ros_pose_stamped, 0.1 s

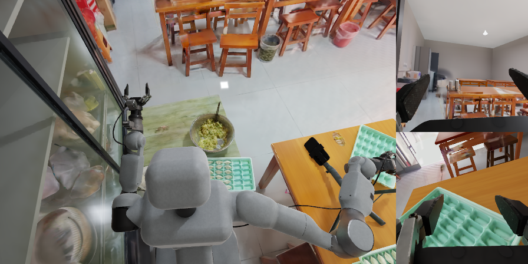R 199 -1025 410, 15 -92 -37, -97 -6 -25, 71. L 630 238 609, 92 -6 39, -12 -98 13, 100. Camera -154 -50 1380, 52 -1 -85, -5 -100 -3
right_pose: {position: {x: 0.1990, y: -1.0254, z: 0.4095}, orientation: {x: 0.553, y: -0.616, z: 0.474, w: 0.301}}
right_gripper: {position: 0.0713}
left_pose: {position: {x: 0.6295, y: 0.2376, z: 0.6089}, orientation: {x: 0.553, y: 0.022, z: 0.828, w: 0.090}}
left_gripper: {position: 0.1004}

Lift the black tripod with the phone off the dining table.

right_pose: {position: {x: 0.2164, y: -1.0193, z: 0.4306}, orientation: {x: 0.627, y: -0.512, z: 0.500, w: 0.307}}
right_gripper: {position: 0.0727}
left_pose: {position: {x: 0.6296, y: 0.2377, z: 0.6089}, orientation: {x: 0.553, y: 0.022, z: 0.828, w: 0.089}}
